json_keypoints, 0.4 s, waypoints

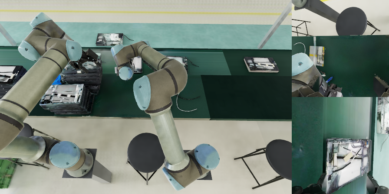R 647 72 103, 75 0 -66, 66 0 75, 67. L 417 239 336, -7 -51 -86, -4 86 -51, 87. Camera -172 -46 981, 54 0 -84, 1 -100 1
{"right": {"points": [556.9, 71.7, 181.5, 618.6, 71.9, 69.8, 675.9, 72.1, 135.3]}, "left": {"points": [425.3, 300.4, 438.7, 415.0, 285.7, 308.5, 419.8, 193.3, 362.8]}}

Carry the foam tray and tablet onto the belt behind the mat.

{"right": {"points": [537.7, 72.1, 205.6, 592.9, 72.4, 86.4, 663.3, 72.6, 167.1]}, "left": {"points": [425.3, 300.2, 438.9, 415.1, 285.8, 308.6, 419.9, 193.1, 362.8]}}
